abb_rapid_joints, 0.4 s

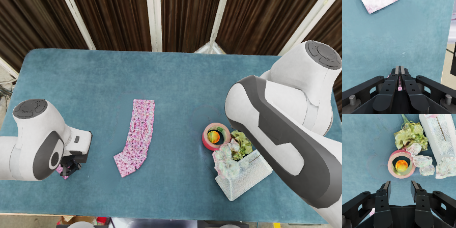R joints 4 -22 -7 -155 10 132 33, 381 -238 214, -1 18 -98, -100 -4 0, 35. L joints 1 -11 5 -171 6 145 44, 250 276 73, -26 2 -97, -97 -1 26, 1. Camera 154 -39 846, 35 0 -94, 2 -100 1
T_ROB_R: MoveAbsJ [4.1,-21.7,-7.3,-154.6,10.4,131.6,32.9], vmax, fine, tool0;
T_ROB_R: g_MoveTo 35.1;
T_ROB_L: MoveAbsJ [0.5,-11.2,4.8,-170.8,6.1,144.7,44.5], vmax, fine, tool0;
T_ROB_L: g_MoveTo 1.4;

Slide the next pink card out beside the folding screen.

T_ROB_R: MoveAbsJ [8.3,-6.7,-11.5,-151.0,23.7,139.2,18.4], vmax, fine, tool0;
T_ROB_L: MoveAbsJ [-8.1,-9.9,-0.6,-168.9,-3.9,142.8,39.5], vmax, fine, tool0;
T_ROB_L: g_MoveTo 0.0;
